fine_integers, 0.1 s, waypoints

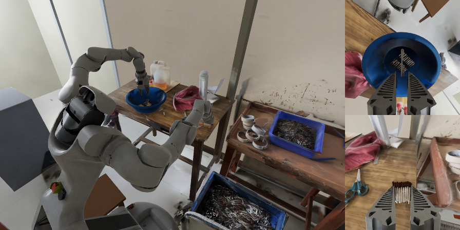R 792 39 35, 60 24 -76, 37 -93 0, 54. L 606 553 164, 24 25 -94, -71 71 0, 37. Camera -147 -498 850, 59 57 -58, 70 -72 0
79227,3859,3533,-27844,-5310,-10257,5367,60626,55290,16436,-10718,25943,1974,3721

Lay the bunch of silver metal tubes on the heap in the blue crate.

76720,1212,6653,-27931,-5343,-10172,1323,60616,55284,16433,-10736,25946,1970,3840
